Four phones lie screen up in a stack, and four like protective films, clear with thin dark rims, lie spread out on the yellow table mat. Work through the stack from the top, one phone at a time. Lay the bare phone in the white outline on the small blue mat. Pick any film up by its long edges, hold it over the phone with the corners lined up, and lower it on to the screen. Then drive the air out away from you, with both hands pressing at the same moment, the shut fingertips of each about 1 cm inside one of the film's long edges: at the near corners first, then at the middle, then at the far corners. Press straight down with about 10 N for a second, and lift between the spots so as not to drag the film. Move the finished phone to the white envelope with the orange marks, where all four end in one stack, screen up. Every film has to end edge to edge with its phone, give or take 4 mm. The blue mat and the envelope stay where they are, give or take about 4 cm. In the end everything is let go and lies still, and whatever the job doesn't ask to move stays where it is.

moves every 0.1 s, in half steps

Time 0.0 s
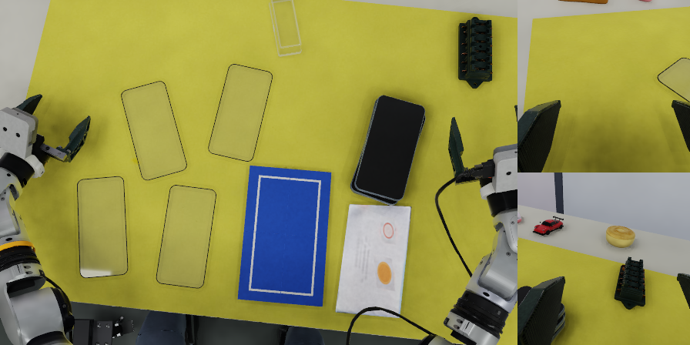C578 R572711313490509599599488511080e556707229 L423734322541534585590498457080e427705246

Re521482488
Re539462479
Re547444480
R492508501501500508500e531454492
R498512500499502508500
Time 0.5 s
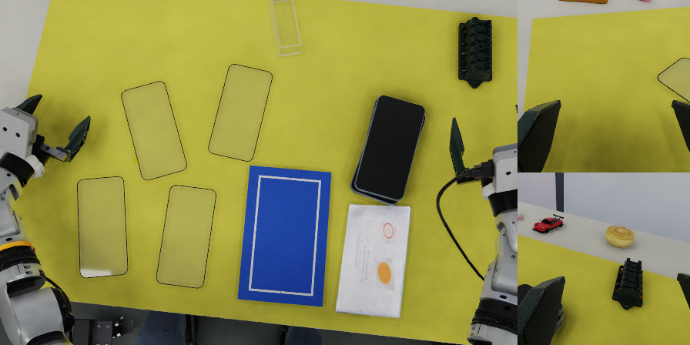C578 R571711313489510599598486513080e562700227 L423734322541534585590498457080e427705246

R498508500500502506500
R512492499
R518486499504504498500
R514490499
R508496499
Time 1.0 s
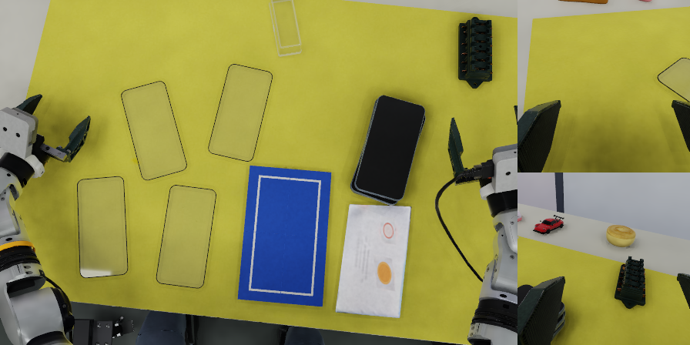C578 R571711313489509599599488512080e562699227 L423734322541534585590498457080e427705246

hold
hold
hold
R484510501490510503500
R466522501481518508500
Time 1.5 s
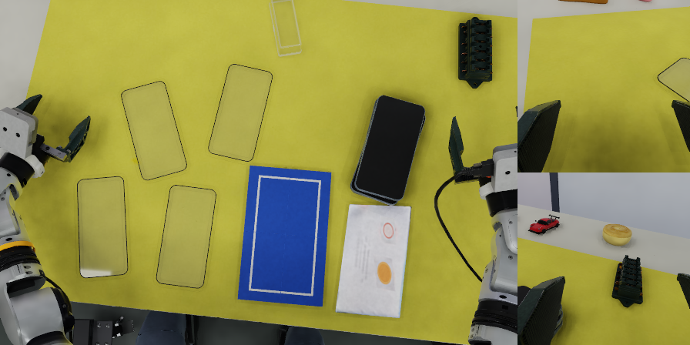C578 R571711313494511599599488507080e563699226 L423734322541534585590498457080e427705246

R442532502473520510500
R442536502471524512500
R446538500471524510500
R446540498469524510500
R444540498469524510500
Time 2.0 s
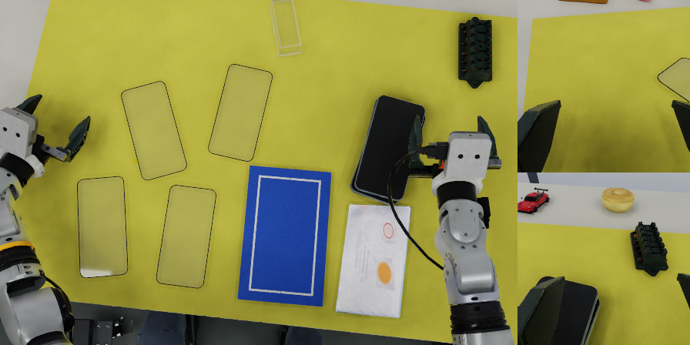C578 R560718314511531594599496490080e562699226 L423734322541534585590498457080e427705246

R444538498471524510500
R464526497480514506500
R468524496482512505500
R472522498482514505500
R464520501482514505500
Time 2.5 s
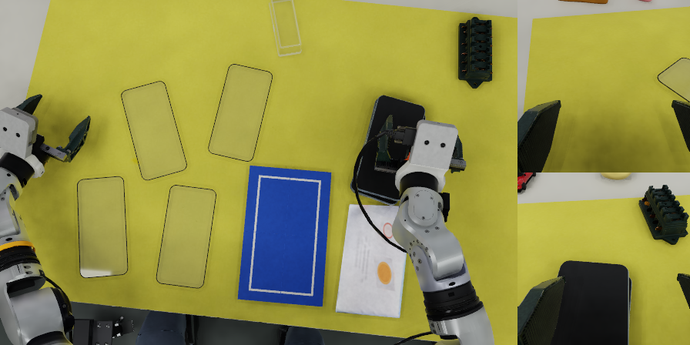C578 R552723315521546586597499476080e558702232 L423734322541534585590498457080e427705246

R478514500488508503500
R482514497490506503500
R484512499490508503500
R478512500490506503500
R482512499490506501500
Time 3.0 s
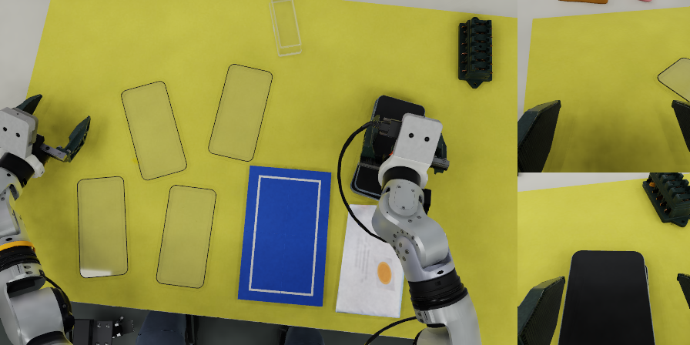C578 R548726315525553581595500470080e555704235 L423734322541534585590498457080e427705246

R484512499492506501500
R482512501492506503500
R484510501494506502500
R488506501
R492502501
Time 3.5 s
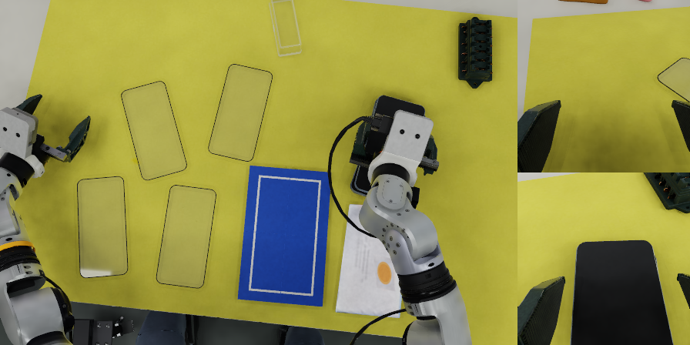C578 R546728315529557577594500465080e553705237 L423734322541534585590498457080e427705246

R494500500
R492500503
R492500503
R494498502
hold
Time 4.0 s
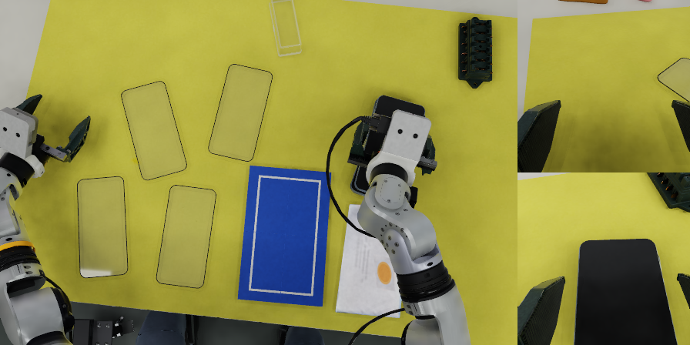C578 R546728315528557577594500466080e552705238 L423734322541534585590498457080e427705246

hold
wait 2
Le482482497
Le470462500
L506506498e474462504
L508518495496500496500
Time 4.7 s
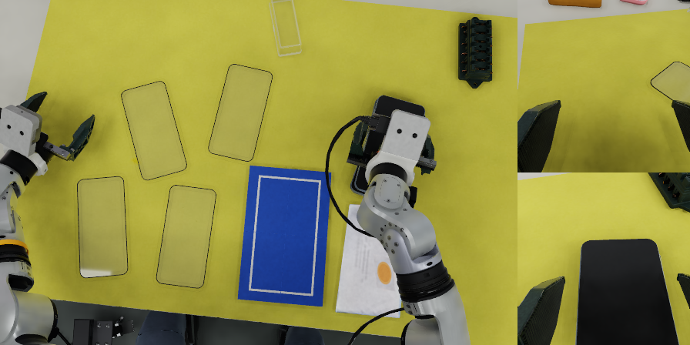C578 R545728315528557577594500466080e552705238 L426735323545534583589497454080e424701246

L486508495
L464492501502490506500
L464484505504490506500
L474488504504492504500
L486494503
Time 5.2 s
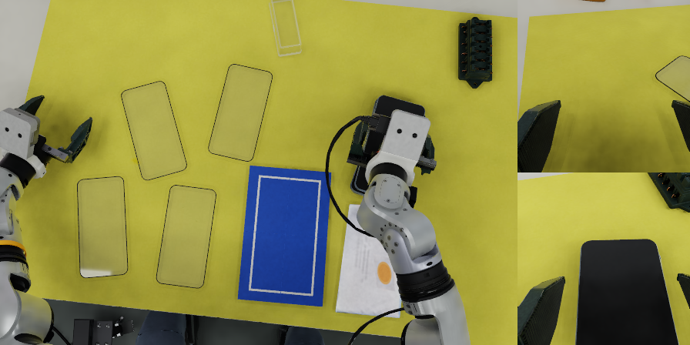C578 R545728315528557577594500466080e552705238 L424735322542535584590498456080e423700246

L492494503
L494496500
hold
hold
hold
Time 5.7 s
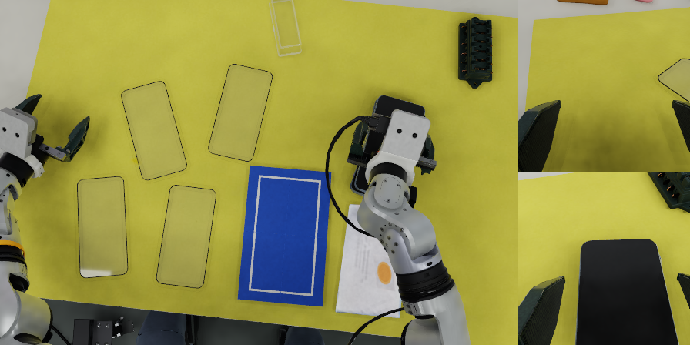C578 R545728315528557577594500466080e552705238 L423734323541534585590498457080e423700246

hold
R502506498
R502512498
R502512498
R504516496
R506520494
R506520494
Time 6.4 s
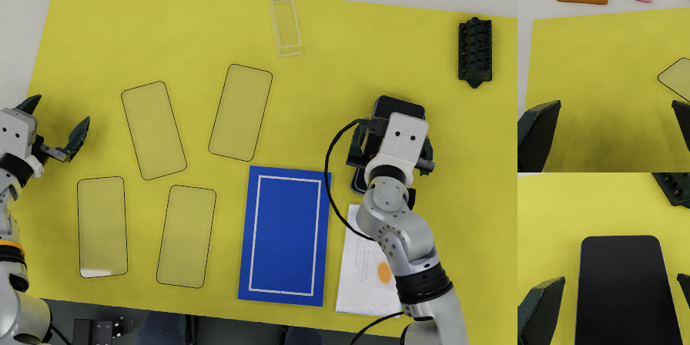C578 R545729315527557578594500467080e552706237 L423734322541534585590498457080e423700246

R506518496
R506520498
R506524498
R506524496
R506518496
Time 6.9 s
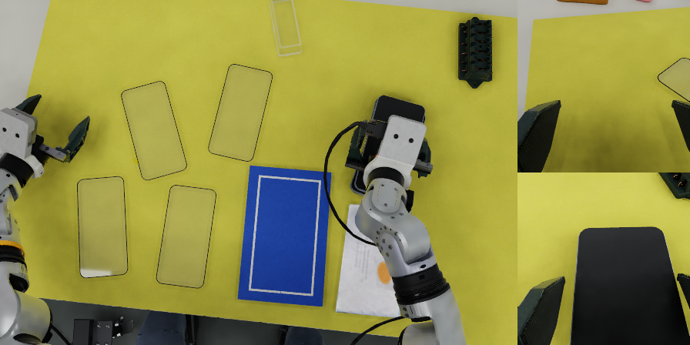C578 R545732315527557578594500467080e552706237 L423734322541534585590498457080e423700246

R506514496
R506510498
R504510498
R504508496498500502480
R504506496498500502480
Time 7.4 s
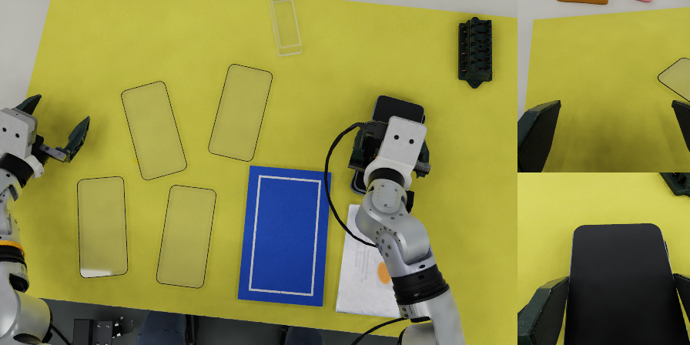C578 R546733315528557578594500467074e552707236 L423734322541534585590498457080e423700246

R502506498498500502488
R502504498498500502488
R502504498498500500488
R502498498
R504492498
R502486498
R500482498
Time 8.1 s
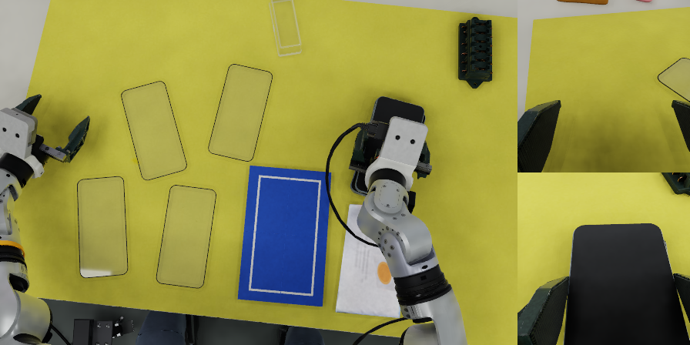C578 R546733314527558577594499467074e552706236 L423734322541534585590498457080e423700246

R500476502
R500476504
R500478506
R501480508506500502490
R501480508506500502490
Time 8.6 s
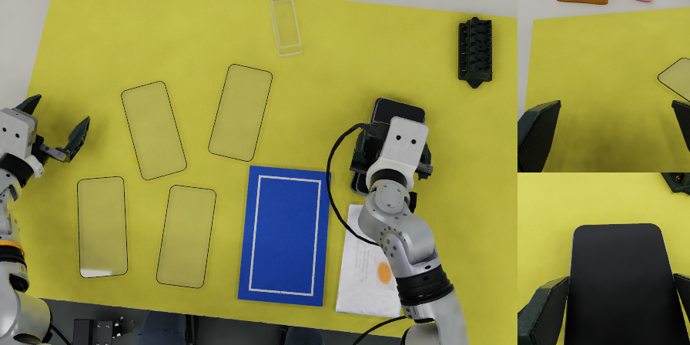C578 R546732313527559576594499467074e553706236 L423734322541534585590498457080e423700246

R499482508506500500490
R498484506
R500490504
R500496502
hold
